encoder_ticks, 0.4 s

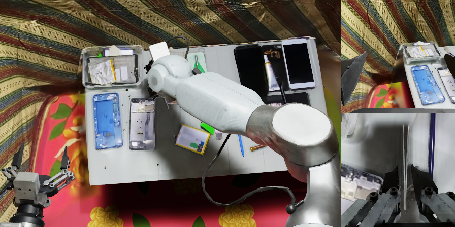R joints 10 77 -75 53 120 -38 33, 614 -55 11, 25 6 -97, 24 -97 0, 16. L joints 97 -74 -32 -128 -13 13 0, 420 218 250, 95 -12 -27, -14 -99 -2, 92. Camera 165 -41 1209, 30 -3 -95, -8 -100 0
2163,2921,1190,2647,3417,1620,2420,16,3156,1208,1681,593,1896,2191,2042,92

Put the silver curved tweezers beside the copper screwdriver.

2187,2930,1128,2645,3461,1646,2401,0,3156,1208,1681,593,1896,2191,2042,92
